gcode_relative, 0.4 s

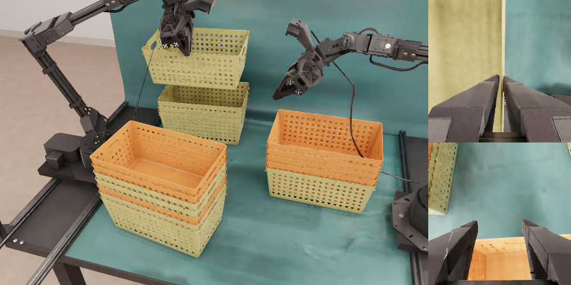R 79 -40 309, -8 73 -68, 99 -3 -16, 36. L 135 219 367, 17 -21 -96, -98 -7 -16, 2. Camera -789 -166 807, 75 26 -60, 30 -95 -4

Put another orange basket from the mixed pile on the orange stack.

T1 G91 G1 X-20.9 Y35.2 Z2.9 A-0.5 B-0.3 C-1.3 S41.7
T2 G91 G1 X40.3 Y5.2 Z-23.7 A-0.2 B0.2 C1.3 S0.0
